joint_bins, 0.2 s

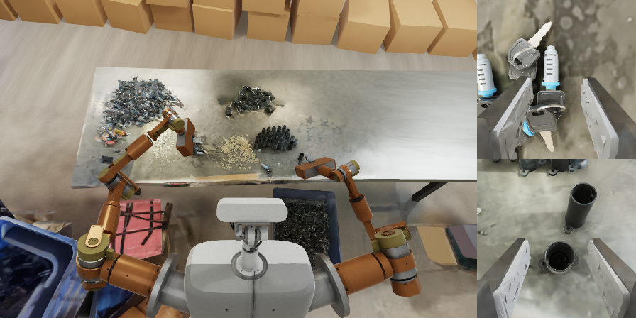R joints 145 -62 -94 -108 31 88 13, 532 -303 62, 61 22 -76, 34 -94 0, 34. L joints -1 68 -43 -67 -68 89 43, 612 221 58, 0 -29 -96, -100 2 0, 26. Camera -130 46 1284, 49 -3 -87, -1 -100 2

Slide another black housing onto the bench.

129 128 128 128 128 129 128 100 128 128 128 128 128 128 128 79
